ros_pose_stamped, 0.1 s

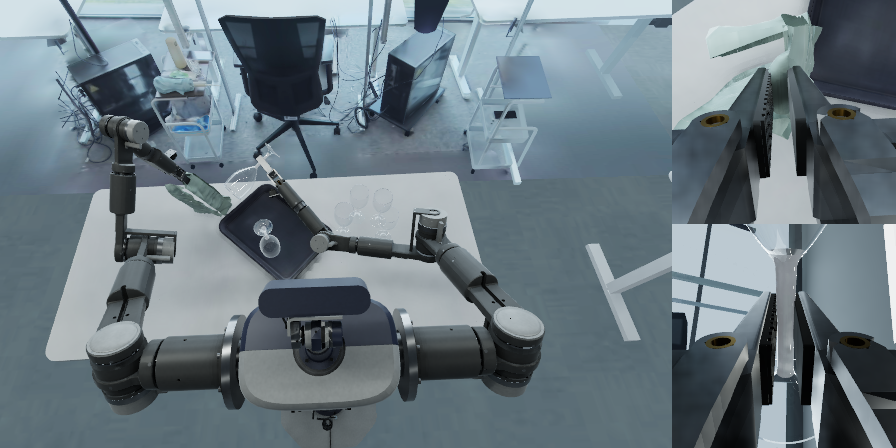R 642 186 383, 73 61 31, -42 4 91, 8. L 630 463 314, 20 -16 -97, -46 -89 5, 8. Camera -106 -24 1313, 48 -2 -88, -4 -100 0
right_pose: {position: {x: 0.6419, y: 0.1862, z: 0.3829}, orientation: {x: 0.162, y: 0.564, z: 0.673, w: 0.450}}
right_gripper: {position: 0.0084}
left_pose: {position: {x: 0.6296, y: 0.4633, z: 0.3139}, orientation: {x: 0.964, y: -0.233, z: 0.118, w: 0.054}}
left_gripper: {position: 0.0083}

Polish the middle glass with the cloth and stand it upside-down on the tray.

right_pose: {position: {x: 0.6431, y: 0.1845, z: 0.3853}, orientation: {x: 0.165, y: 0.562, z: 0.674, w: 0.450}}
right_gripper: {position: 0.0000}
left_pose: {position: {x: 0.5913, y: 0.5610, z: 0.2065}, orientation: {x: 0.987, y: -0.145, z: 0.057, w: 0.047}}
left_gripper: {position: 0.0000}
